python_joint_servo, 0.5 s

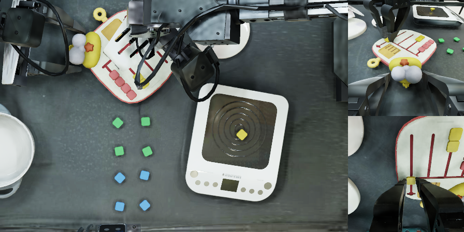R joints -2 20 12 0 55 -135, 19 -46 33, 1 4 -100, -68 73 2, 13. L joints 5 19 58 16 -50 -7, -10 58 17, -14 -87 -47, -99 14 5, 53. Camera -114 -1 884, 0 -11 -99, 0 -99 11
right.servo_j([-0.044, 0.350, 0.212, -0.006, 0.954, -2.348])
right.gripper.move(0.013)
left.servo_j([0.090, 0.339, 1.006, 0.275, -0.865, -0.119])
left.gripper.move(0.053)

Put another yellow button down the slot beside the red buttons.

right.servo_j([-0.030, 0.352, 0.183, -0.006, 0.976, -2.326])
right.gripper.move(0.000)
left.servo_j([0.090, 0.339, 1.006, 0.275, -0.865, -0.117])
left.gripper.move(0.014)
